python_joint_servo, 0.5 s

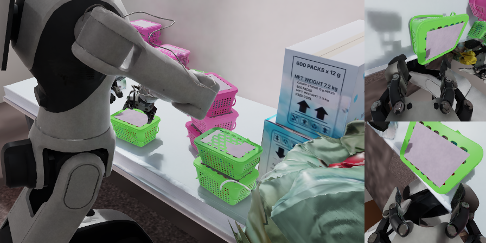R joints -29 -83 -9 -87 -4 18 39, 222 197 148, -11 61 -78, 78 -44 -45, 108. L joints 34 4 16 -102 -38 -13 -29, 197 378 147, 19 -54 -82, 38 -73 57, 66. Camera -234 -1027 833, 42 77 -49, 88 -48 -1
right.servo_j([-0.499, -1.447, -0.162, -1.517, -0.063, 0.323, 0.679])
right.gripper.move(0.108)
left.servo_j([0.600, 0.062, 0.284, -1.778, -0.661, -0.226, -0.504])
left.gripper.move(0.066)

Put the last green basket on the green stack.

right.servo_j([-0.569, -1.384, -0.185, -1.465, -0.122, 0.230, 0.617])
right.gripper.move(0.109)
left.servo_j([0.638, -0.093, 0.320, -1.721, -0.665, -0.213, -0.392])
left.gripper.move(0.065)
